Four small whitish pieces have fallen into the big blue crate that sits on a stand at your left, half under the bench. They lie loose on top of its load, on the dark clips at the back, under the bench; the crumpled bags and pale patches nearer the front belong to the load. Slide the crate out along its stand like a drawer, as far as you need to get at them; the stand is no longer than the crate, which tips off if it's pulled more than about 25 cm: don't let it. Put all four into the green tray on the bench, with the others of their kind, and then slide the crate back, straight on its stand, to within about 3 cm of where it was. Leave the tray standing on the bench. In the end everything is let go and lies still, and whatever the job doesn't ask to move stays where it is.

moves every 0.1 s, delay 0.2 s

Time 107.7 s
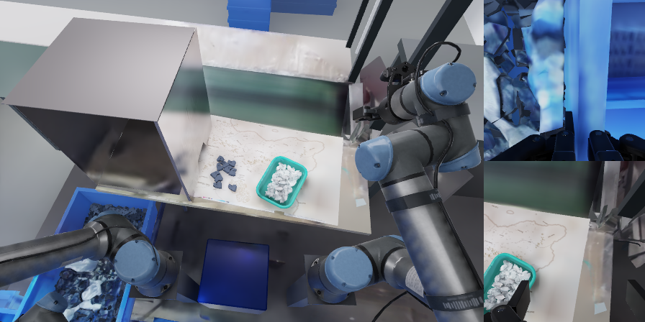C557 R591651380502587549600499497087 L331796240501600500488501401010

L501498515
L501498515
L501498515
L500498517
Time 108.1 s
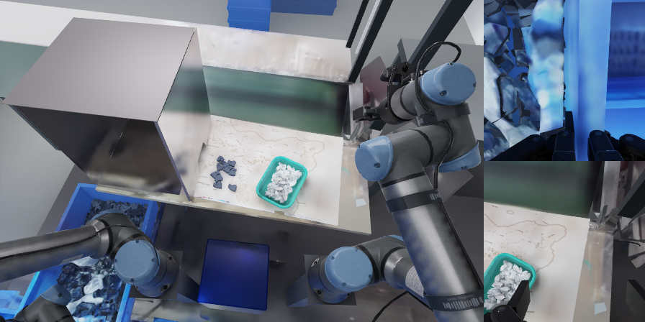C557 R591651380502587549600499497087 L332796245501600500488501401010

L501498517
L501498515
L501498515
L500499516
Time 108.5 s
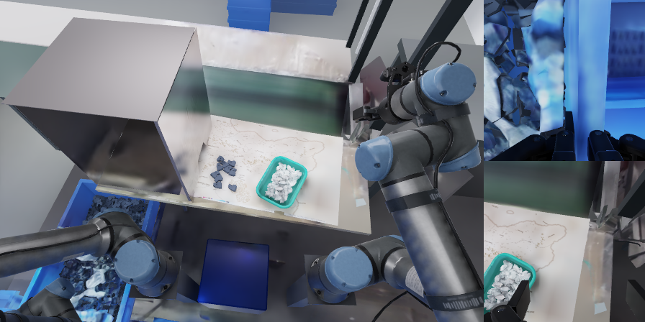C557 R591651380502587549600499497087 L332795252501600500488500401010

L501498517
L501498516
L501498515
L500499515
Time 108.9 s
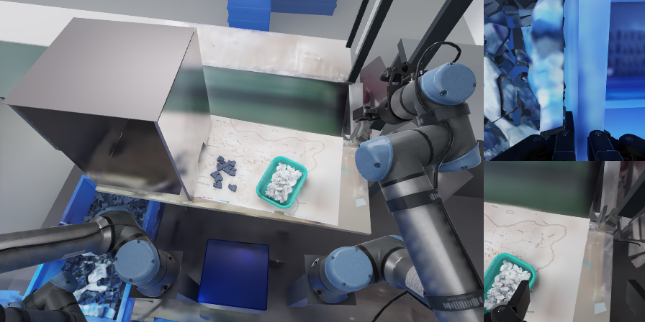C557 R591651380502587549600499497087 L333795257501600500488500401009

L501499516
L501499517
L502499517
L500500500
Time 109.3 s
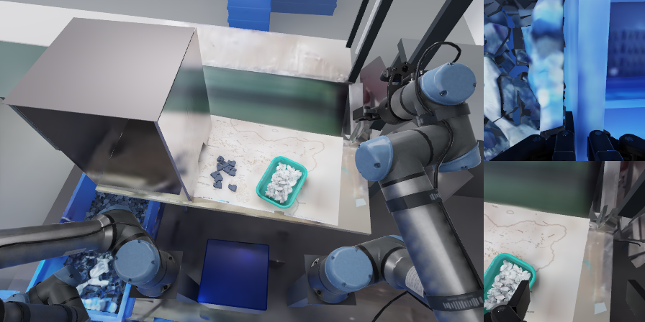C557 R591651380502587549600499497087 L333795262501600500488501401009

L500500500
L498502485
L498500491
L498501494
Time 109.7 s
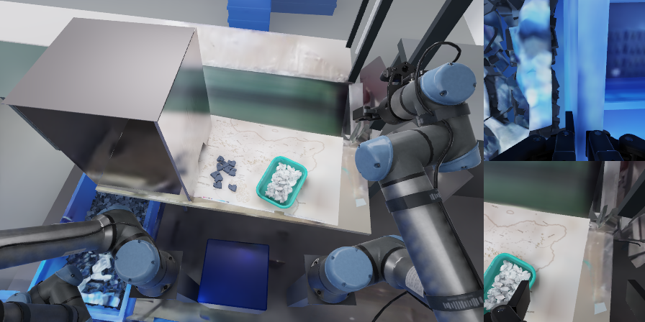C557 R591651380502587549600499497087 L334795263501600501488501401009

L499502496498501501491
L499500502
L500496504
L500496508
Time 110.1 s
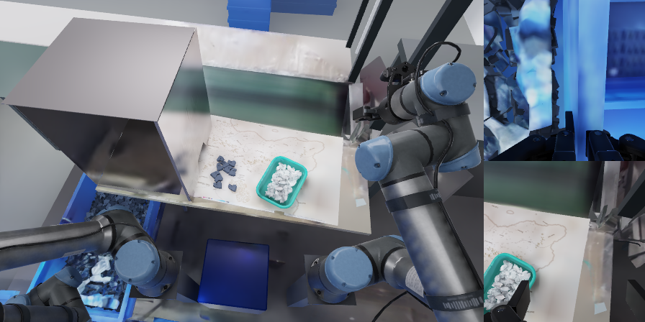C557 R591651380502587549600499497087 L333796261500600500487500401009

L501497510
L501498513
L501498515
L501498517
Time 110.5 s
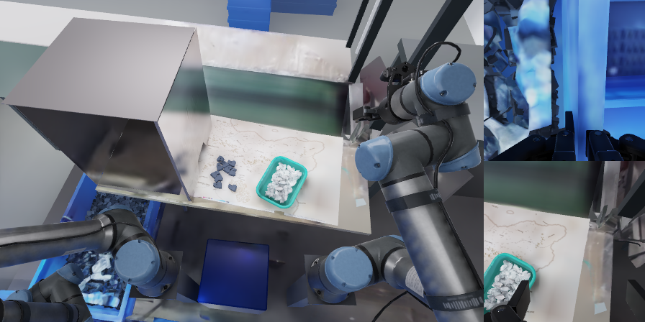C557 R591651380502587549600499497087 L333795263500600499487499401009

L500498517
L501498517
L500498512
L501498512
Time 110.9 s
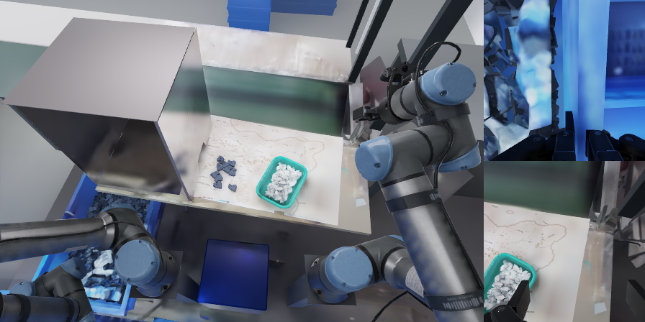C557 R591651380502587549600499497087 L334794269500600499487499401009

L500498512
L501498517
L500500500
L500500500
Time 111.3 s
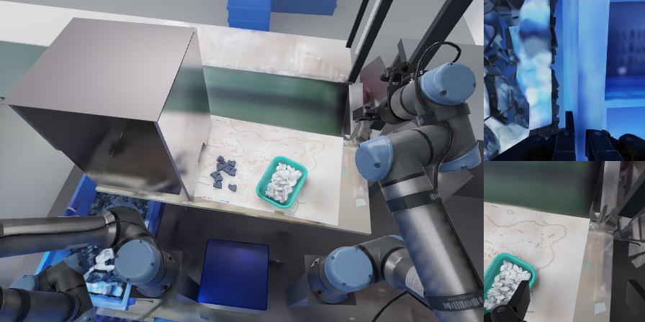C557 R591651380502587549600499497087 L335794273500600499487499401009

L500503486
L498502488
L498501484
L498500489
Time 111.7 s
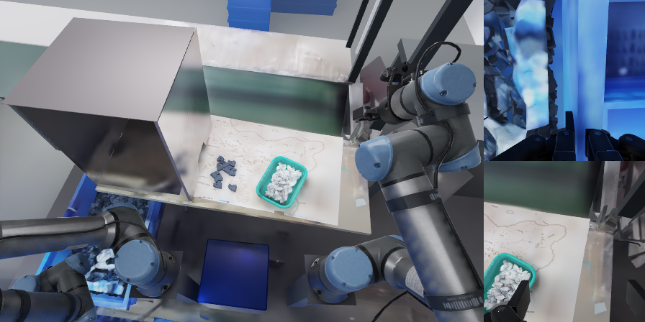C557 R591651380502587549600499497087 L335795273500600499487499401009

L499502495500500499492
L499504501
L499501503
L500500500
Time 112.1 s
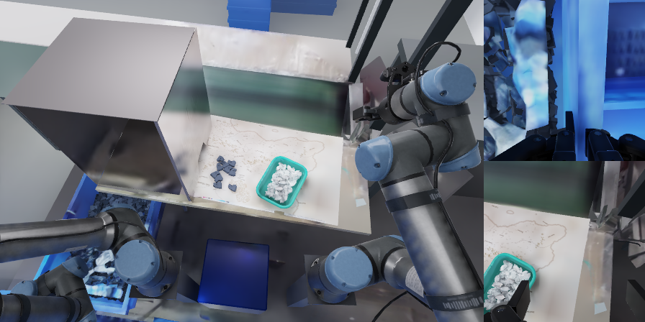C557 R591651380502587549600499497087 L335795270501600499487499401009

L500500500
hold
hold
hold
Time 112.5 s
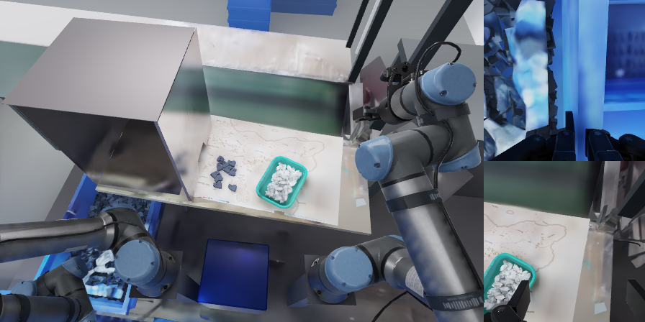C557 R591651380502587549600499497087 L335795270501600499487499401009

L500501501
L500503502501500501491
L500500504
L500497506
L501496510
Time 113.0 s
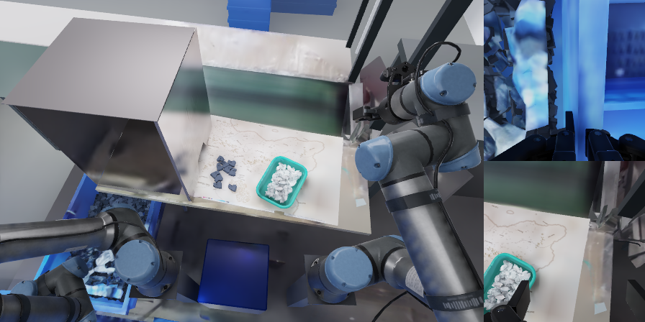C557 R591651380502587549600499497087 L335795270500600499487499401009

L501498511
L501499513
L500498515
L500498517
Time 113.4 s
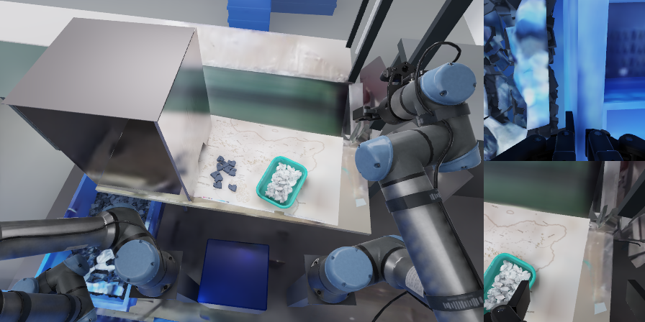C557 R591651380502587549600499497087 L335795273500600500487500401009

L500498517
L500498516
L500498512
L500498512
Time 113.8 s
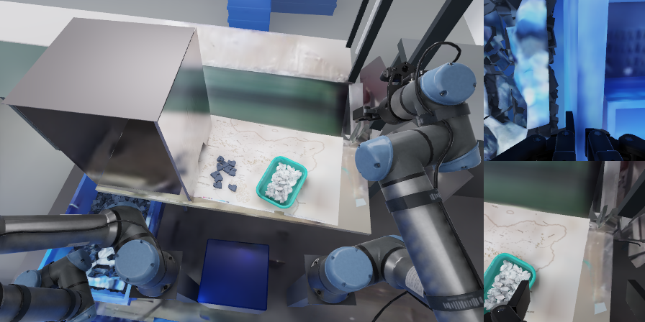C557 R591651380502587549600499497087 L336794278500600500487500401009

L500498513
L500498517
L500497517
L501498517
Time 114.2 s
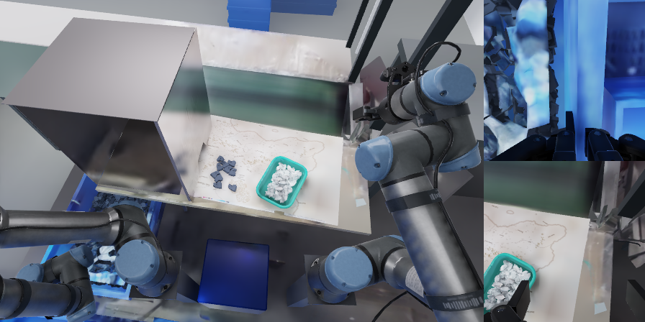C557 R591651380502587549600499497087 L336794282500600500487500401009

L500498512
L500499510
L500499508
L500502506
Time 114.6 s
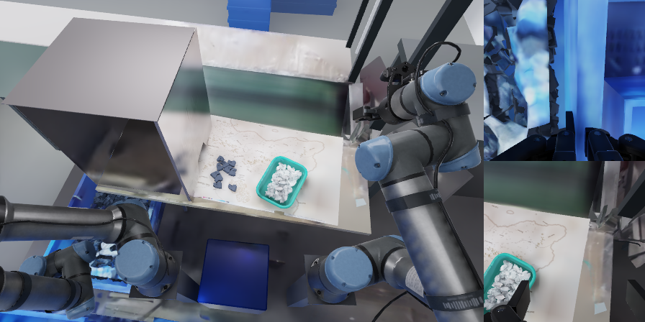C557 R591651380502587549600499497087 L336793288500600500487500401009

L500506502
L499508500
L499507500
L499503500500500500528
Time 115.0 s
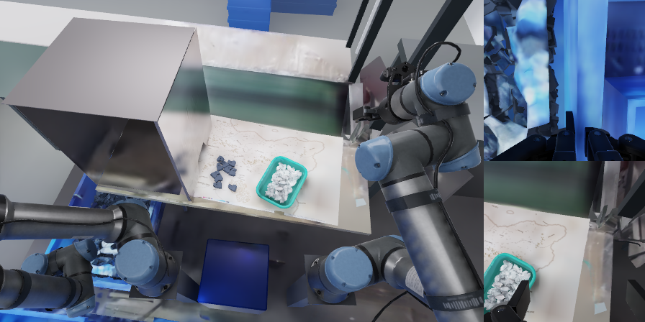C557 R591651380502587549600499497087 L336794290500600500487500401009

L500500500500500500528
L500500500500500500528
L500500500500500500516
hold
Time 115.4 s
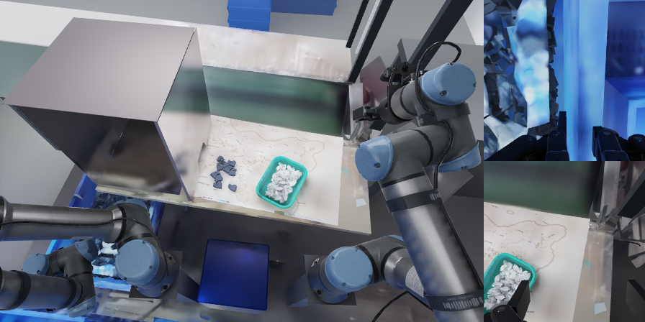C557 R591651380502587549600499497087 L336794290500600500487500401027

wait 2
L500499500
L500498500
L500496500
L500491500
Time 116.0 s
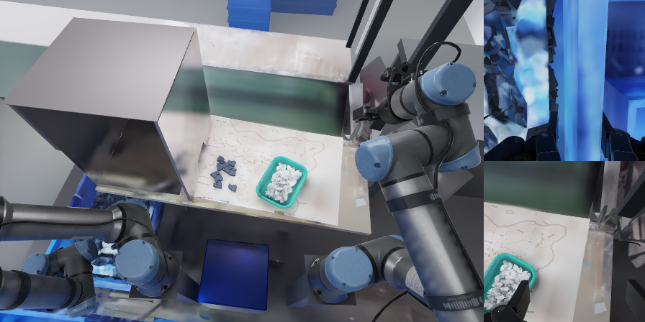C557 R591651380502587549600499497087 L336794290500600500487500401037

L500486500
L500483500
L500483500
L500483500
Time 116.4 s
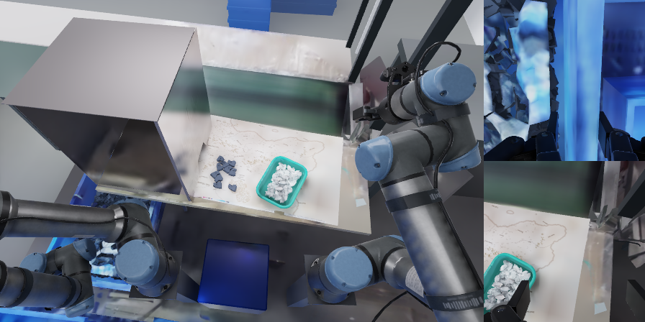C557 R591651380502587549600499497087 L336791290500600500487500401037

L499483500
L499483500
L500487500
L500493499
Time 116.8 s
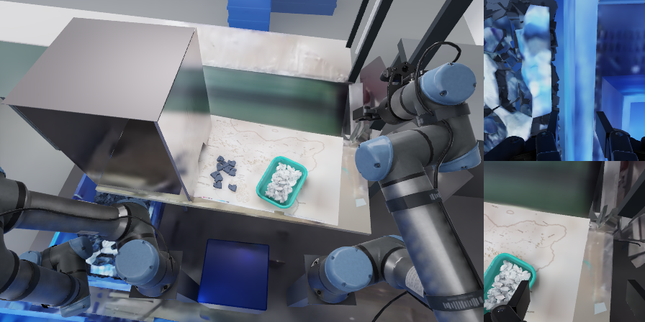C557 R591651380502587549600499497087 L336785290500600500487500401037

hold
hold
hold
hold
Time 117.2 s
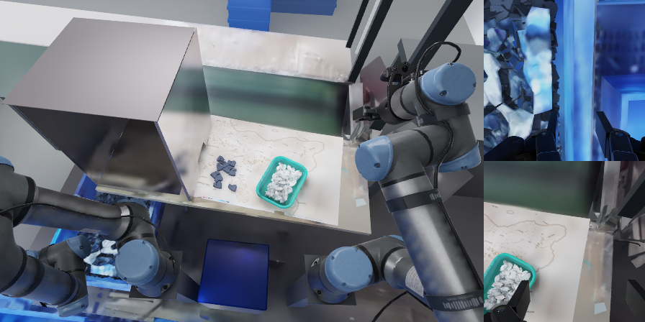C557 R591651380502587549600499497087 L336782290500600500487500401037

L500498500
L501493500
L503485500499500498500
L505477500499500496500
L507470501499500495500
L510464502499500495500
L514461503499501494500
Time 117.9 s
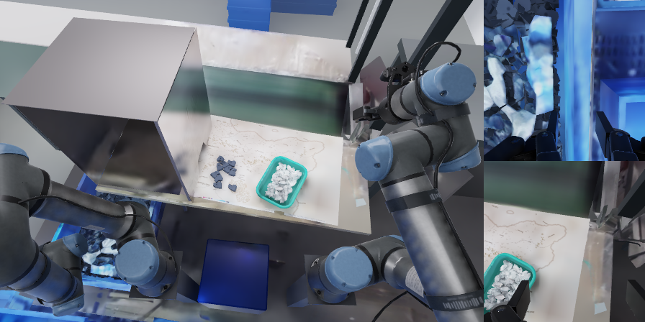C557 R591651380502587549600499497087 L338777290504600499487500401037

L517459504499501494500
L520460505499501494500
L521462506499500495500
L520467505499500496500
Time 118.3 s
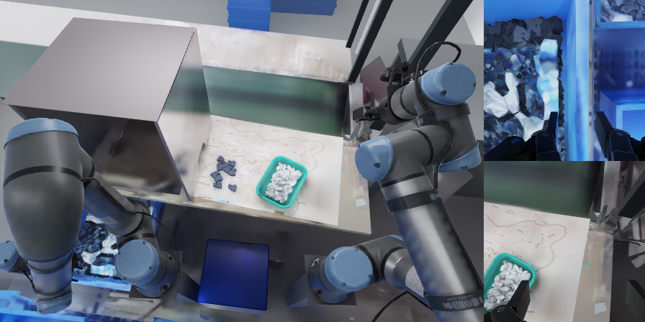C557 R591651380502587549600499497087 L344763291511599499486500401037

L516474504499500497500
L511484503
L504493502
L501498500
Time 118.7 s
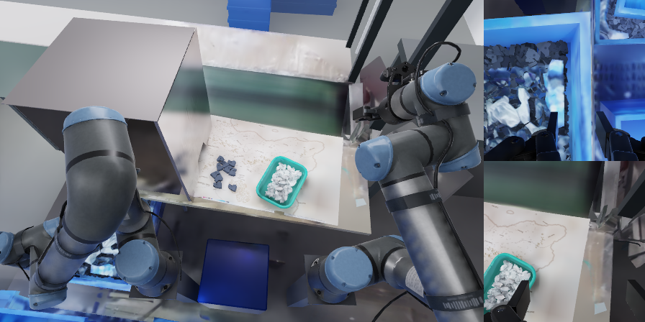C557 R591651380502587549600499497087 L351752293516599498486500401037

hold
hold
hold
hold
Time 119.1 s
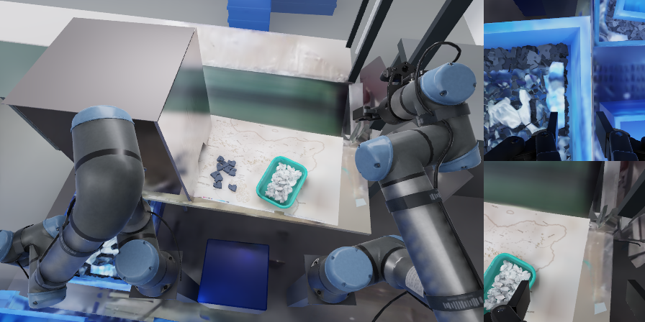C557 R591651380502587549600499497087 L351751293517599497486500401037

hold
hold
hold
hold
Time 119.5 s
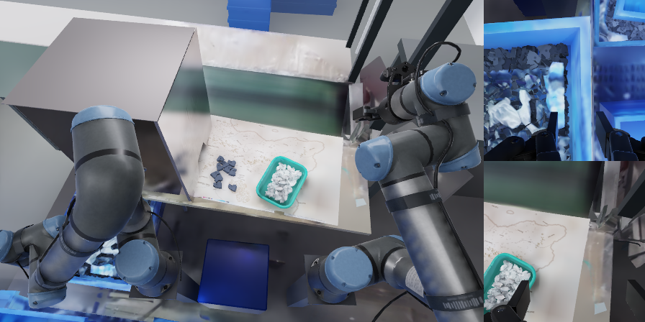C557 R591651380502587549600499497087 L351751293517599497486500401037

hold
hold
hold
hold
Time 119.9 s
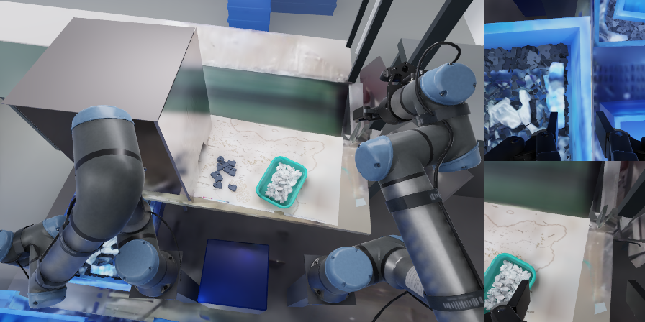C557 R591651380502587549600499497087 L351751293517599497486500401037

hold
hold
hold
hold
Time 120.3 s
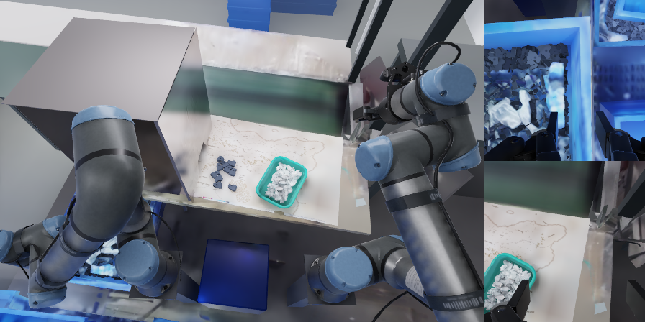C557 R591651380502587549600499497087 L351751293517599497486500401037

done
